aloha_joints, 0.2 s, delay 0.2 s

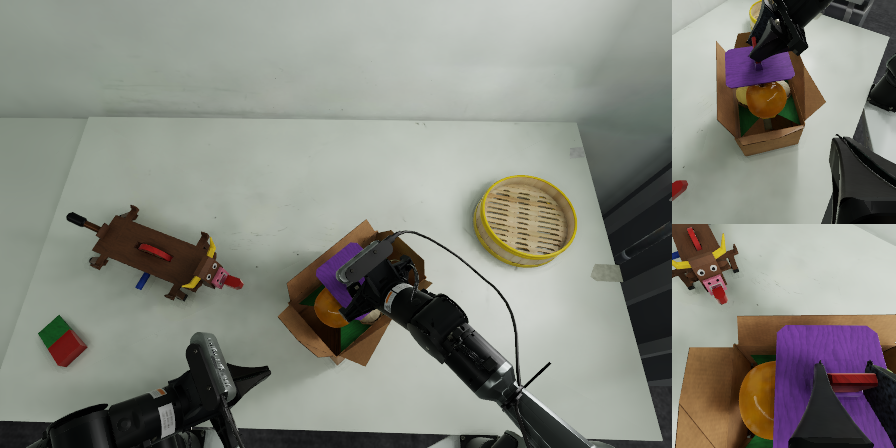R joints 41 79 -65 0 35 -1, 295 -40 239, 54 47 -70, 67 -75 1, 30. L joints -63 43 -58 4 56 -4, 117 98 313, 38 -70 -61, -87 -50 2, 0. Camera 62 -21 943, 42 2 -91, 2 -100 -2
[-1.108, 0.750, -1.009, 0.063, 0.977, -0.070, 0.00, 0.718, 1.381, -1.133, 0.007, 0.614, -0.023, 0.30]

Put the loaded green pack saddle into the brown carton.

[-1.108, 0.750, -1.009, 0.063, 0.976, -0.070, 0.00, 0.700, 1.375, -0.969, 0.054, 0.368, -0.091, 0.00]
